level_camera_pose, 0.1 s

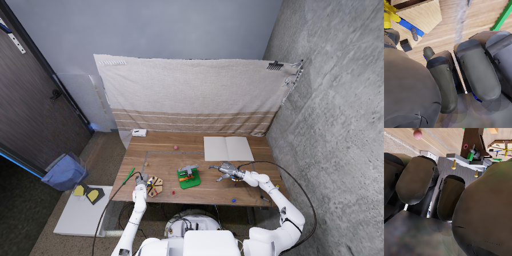R 186 1120 538, -72 69 -7, 47 41 -78, 92, tips -25 -114 238, -28 -220 238, 4 -138 136, 28 -137 128, 36 -151 114. L -334 1228 517, 0 100 1, -58 -1 82, 37, tips -57 145 222, -54 191 223, -24 140 124, -1 144 121, 16 150 113. Camera 1317, 1 74 67, 100 -1 0
R546780385428569493547541422092t500500500i500500500m500500500r500500500l500500500 L416807379500600501442499582037t500500500i500500500m500500500r500500500l500500500

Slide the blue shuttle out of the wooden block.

R547780385428569493547541422094t500499500 L416811385500600501442499582024t504507498i504491498
